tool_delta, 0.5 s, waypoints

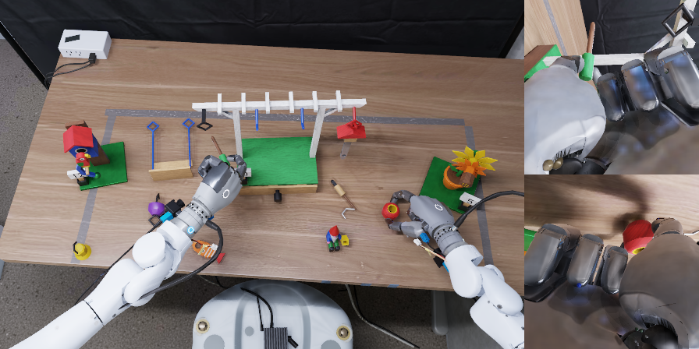R 335 1109 425, -46 86 20, -38 1 -92, 41, tips -49 -141 236, -47 -191 237, -20 -146 137, 1 -146 132, 19 -154 122. L -88 972 502, -16 43 89, 78 -50 38, 13, tips -30 158 229, -31 180 231, -8 146 136, 12 148 130, 31 153 121. Camera 1133, 0 90 43, 100 0 0

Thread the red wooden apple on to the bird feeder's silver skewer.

R482492469511526478459 L500500500500500500487t500500500i500500500m500500500r500500500
